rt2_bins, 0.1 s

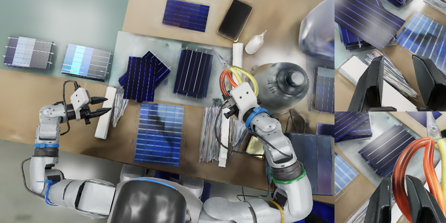R 323 -144 182, 57 51 -64, 71 -71 6, 15. L 241 223 99, 44 -76 -48, -78 -59 21, 32. Camera 141 1 864, 15 3 -99, 19 -98 0

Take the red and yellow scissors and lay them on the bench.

0 124 134 126 129 128 136 255 128 122 130 129 126 121 153
